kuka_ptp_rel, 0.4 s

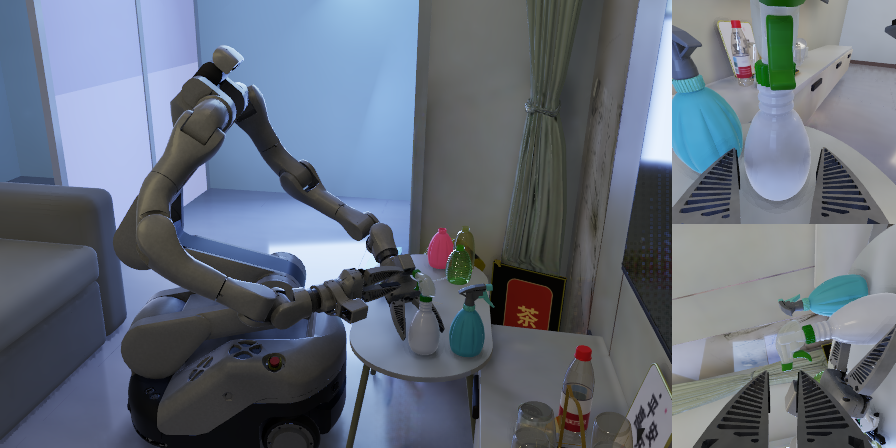R joints -85 -45 7 -95 132 -36 24, 473 -249 211, 84 54 0, -12 18 -98, 37. L joints 22 4 50 -56 -10 8 -30, 549 -243 52, 32 -82 -48, -93 -37 0, 104. Base. Camera 355 -1734 901, -2 94 -34, 100 3 0

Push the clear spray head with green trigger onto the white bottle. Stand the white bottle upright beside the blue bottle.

R: PTP_REL {A1 -5.54, A2 -1.06, A3 3.34, A4 0.00, A5 -0.71, A6 -2.08, A7 3.58}
R: GRIP(38.2)
L: PTP_REL {A1 6.05, A2 10.94, A3 -3.28, A4 -22.26, A5 -1.62, A6 10.30, A7 -0.76}
L: GRIP(105.5)
